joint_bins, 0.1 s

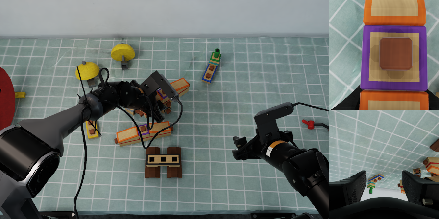R joints 21 54 -31 -2 36 3, 225 -213 150, 53 20 -82, -35 94 1, 58. L joints -33 108 -67 -32 26 47, 358 22 67, 30 -42 -86, -82 -58 0, 31. Camera -7 -3 852, 40 0 -92, 1 -100 0

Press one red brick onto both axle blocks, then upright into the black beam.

128 128 128 128 128 128 153 128 128 128 128 128 128 0
